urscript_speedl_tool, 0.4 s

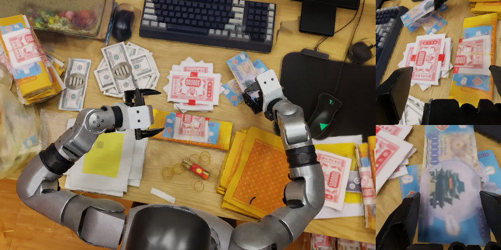R 180 897 286, -32 71 62, 89 1 45, 59. L -70 811 204, 77 59 25, 7 32 -94, 80. Camera 944, 0 98 20, 100 0 0

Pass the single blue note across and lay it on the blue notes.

speedl(in_tool([0.001, 0.000, 0.002, 0.01, -0.01, -0.01]), a=5) # right
rq_move(104) # right
speedl(in_tool([0.000, 0.000, 0.000, 0.00, 0.00, 0.00]), a=5) # left
rq_move(0) # left
